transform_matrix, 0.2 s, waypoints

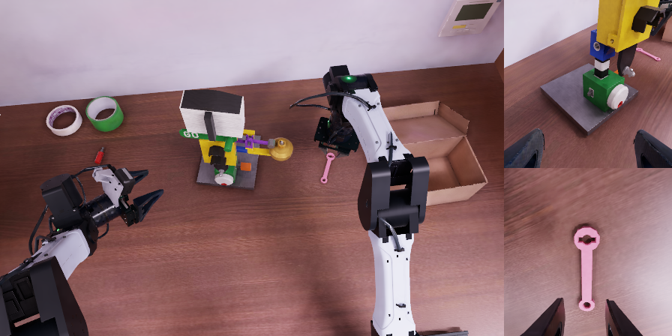R 472 -231 69, 0 0 -100, -41 -91 0, 28. L 390 205 148, 56 -80 -23, -82 -57 0, 58. Camera -1 1 919, 47 -3 -88, -9 -100 -2
right matrix: 0.913 -0.409 -0.001 0.472 -0.409 -0.913 0.003 -0.231 -0.002 -0.002 -1.000 0.069; gripper: 0.028
left matrix: 0.131 -0.821 0.556 0.390 -0.192 -0.571 -0.798 0.205 0.973 -0.002 -0.232 0.148; gripper: 0.058

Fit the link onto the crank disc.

right matrix: 0.916 -0.402 0.008 0.472 -0.402 -0.916 0.007 -0.230 0.005 -0.010 -1.000 0.068
left matrix: 0.133 -0.821 0.555 0.390 -0.195 -0.570 -0.798 0.205 0.972 -0.002 -0.235 0.149; gripper: 0.059
